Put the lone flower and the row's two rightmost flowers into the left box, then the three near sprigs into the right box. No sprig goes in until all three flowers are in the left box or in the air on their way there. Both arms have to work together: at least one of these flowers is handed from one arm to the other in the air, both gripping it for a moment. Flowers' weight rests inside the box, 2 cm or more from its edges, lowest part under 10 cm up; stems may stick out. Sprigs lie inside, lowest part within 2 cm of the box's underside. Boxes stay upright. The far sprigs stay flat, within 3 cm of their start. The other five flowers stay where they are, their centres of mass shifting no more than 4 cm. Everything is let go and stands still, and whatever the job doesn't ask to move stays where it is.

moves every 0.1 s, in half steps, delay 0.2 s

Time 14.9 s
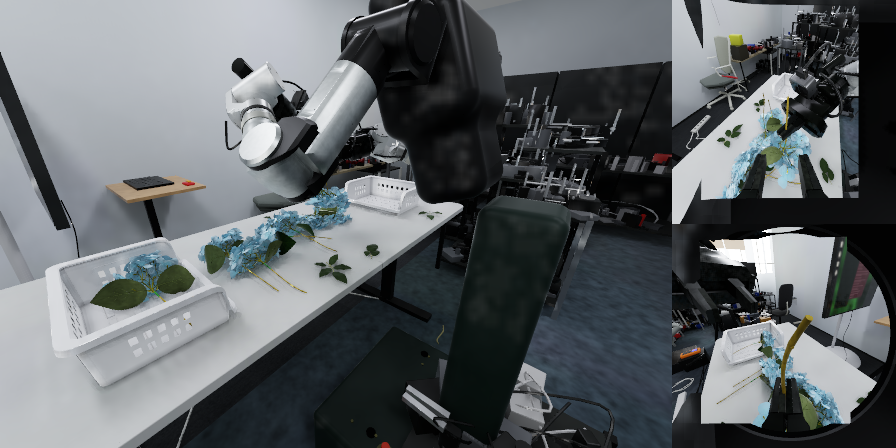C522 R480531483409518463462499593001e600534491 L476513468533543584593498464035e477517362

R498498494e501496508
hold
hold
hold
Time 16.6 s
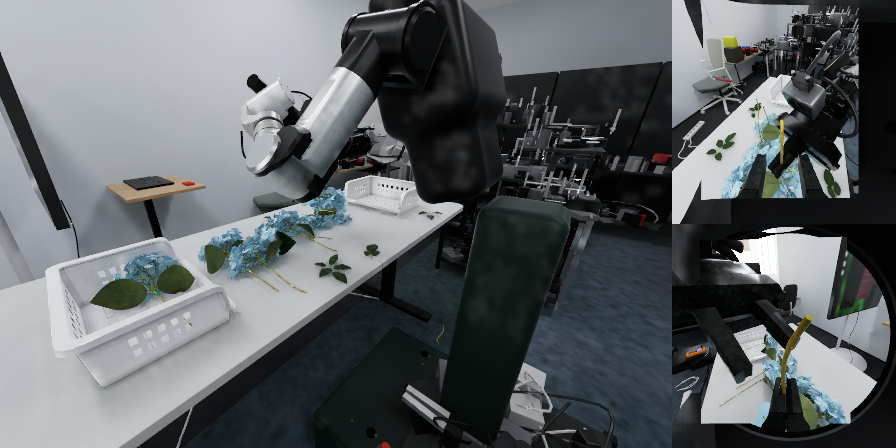C522 R478531480410517460460500592001e597533493 L481518479536542584592498462035e476521372

L505508513
L500504506500500500465
L499502503500500500465
L498502501500498500479
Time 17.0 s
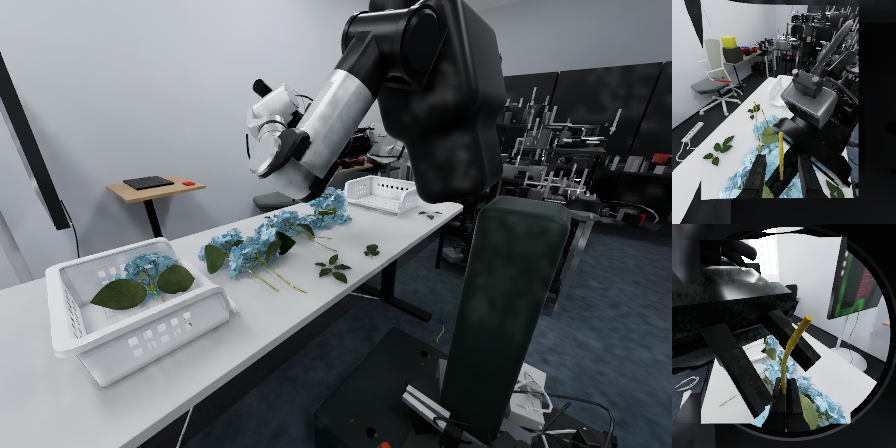C522 R478531480410517460460500592001e597533493 L483520484536542584592499461029e477522376

hold
hold
hold
hold
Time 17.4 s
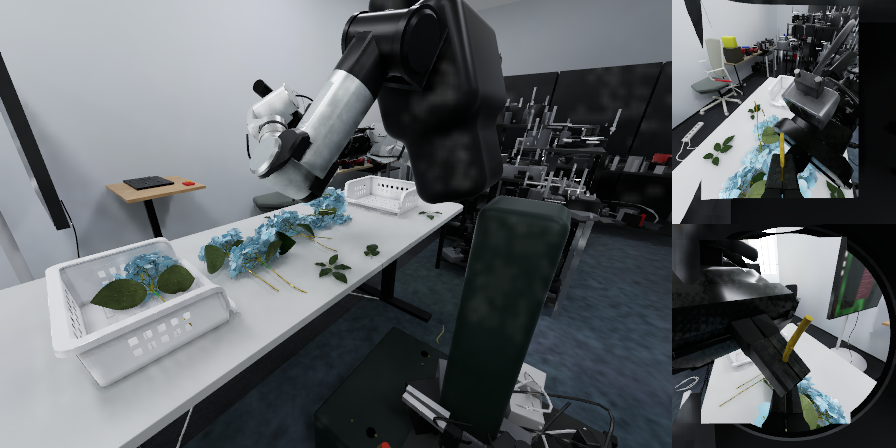C522 R478531480410517460460500592001e597533493 L483520484536542584592499461001e477522376

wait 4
R500500500500500500539
R500500500498500501539
R500500500498500501528
R501502502500500500508
hold
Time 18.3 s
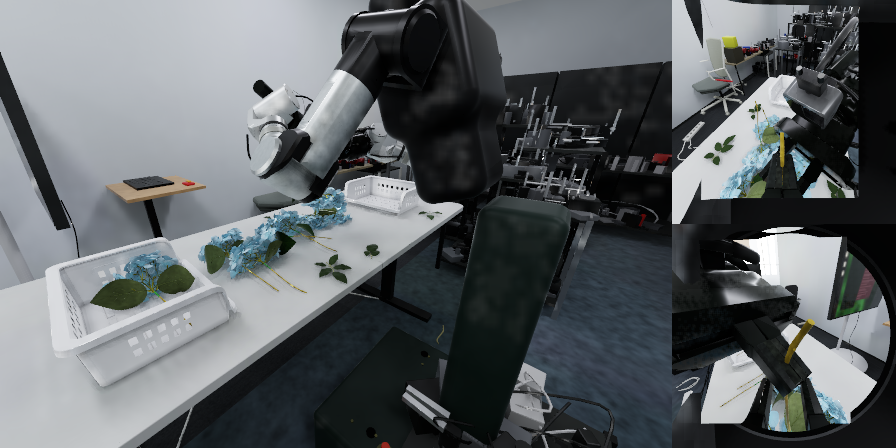C522 R478530480410516460459500591034e597533493 L482520484535542584592499462001e477522376

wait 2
R517500510 L488498488500496500500
R536496518 L475496476502490499500
R547494524 L444494450502476499500
R547494524 L422492428504466498500
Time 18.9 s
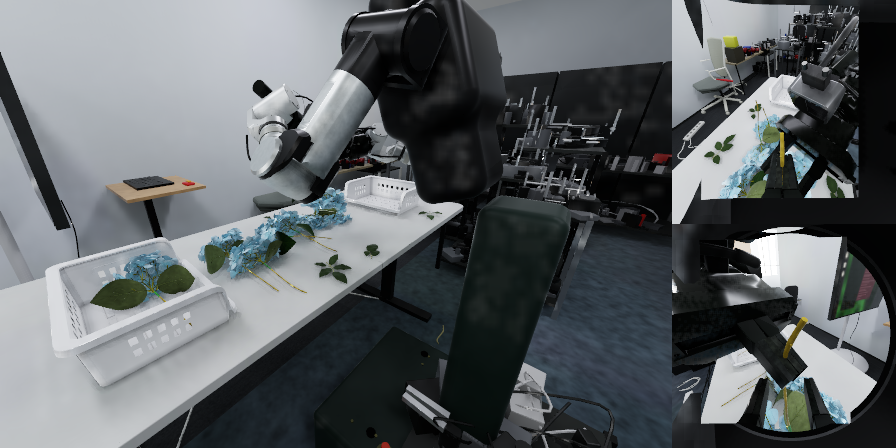C522 R480530481410516460459500591038e599533493 L481520483534541585593499464001e478522373

R536504528504506498500 L408496415504460500500
R524516531506512500500 L405498412504460500500
R529534555512522497500 L404500410503460501500
R542546576516530496500e564488486 L404500410503458501500
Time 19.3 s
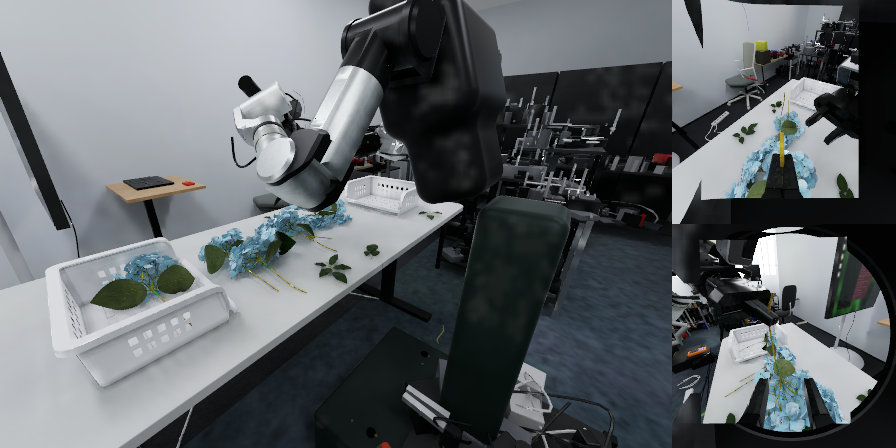C522 R488529485409517462461499592038e607532494 L466519469513538591599498486001e485522360

R550554588517536495500e568484482 L404498410504458500500
R555558590518536492500 L404498410505458502500
R553558591518536490500 L402500411505458502500
R549556592518536490500 L401500409503458501500
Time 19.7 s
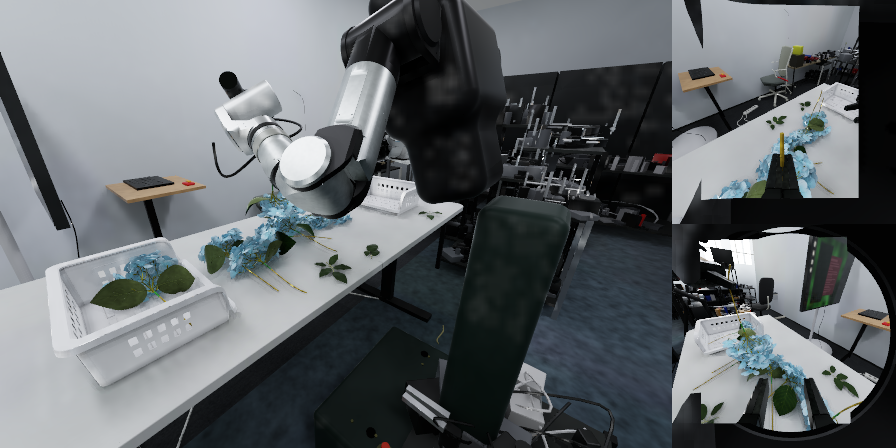C522 R495538501404522485482489598038e617530490 L447518452487535593599499515001e495521349

R532558593515536489500 L404500406503458501500
R518562594513536490500e483514470 L406500405503458503500
R499558591511536491500e460522476 L413506400503458503500
R489556587512532488500 L420506397503460503500
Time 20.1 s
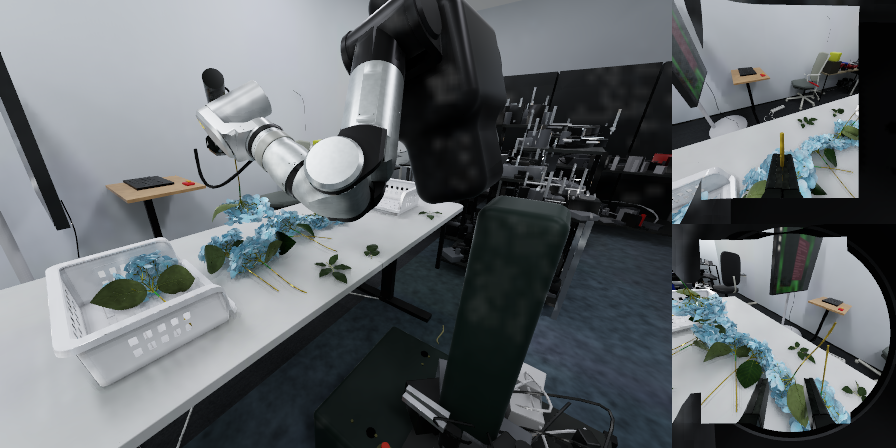C522 R504550520405529512505477597038e621530482 L427518434460533586590499543001e502521345

R486538564508524492500 L425510393503460503500
R490524543505516496500 L426510390504458505500e527514513
R494512522501508497500 L427512387503458503500e522516517
R497504508 L428510389505458502500
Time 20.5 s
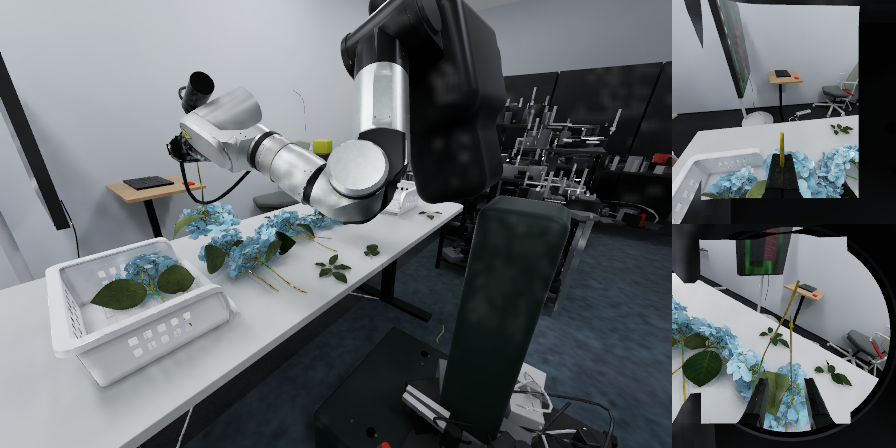C522 R502560535412534533522468592038e613534478 L411520413437529572575500566001e508522345

Re510496518 L429506391504458505500
Re513494521 L429508393502460506500
L433508396502462506500
L434506400502462506500
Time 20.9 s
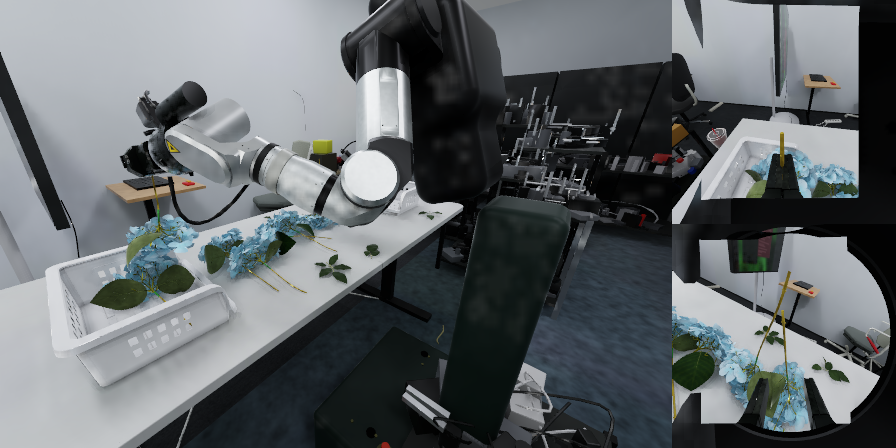C522 R502561537413534535525469592038e611535478 L398522393420527553555499584001e510525347

L452504427502472504500
L467500453503482503500
L484498476503490501500
L494498492
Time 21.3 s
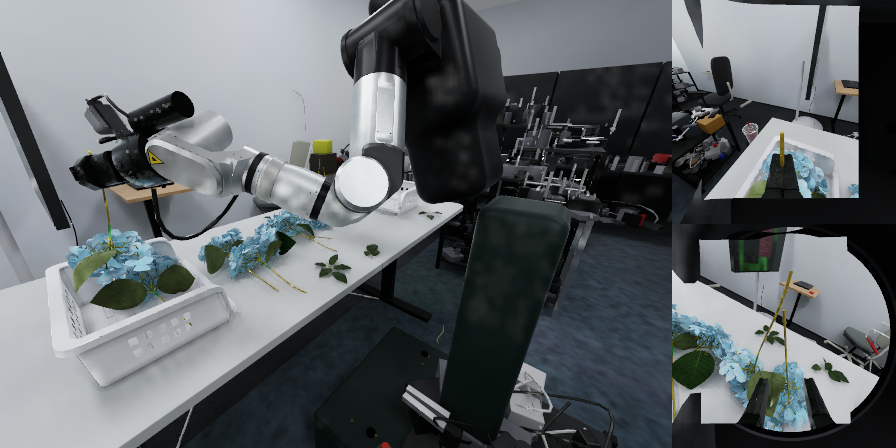C522 R502561536413534535524468592038e612534479 L386524373408523531532500595001e507527351

hold
hold
L498496501
L498496501
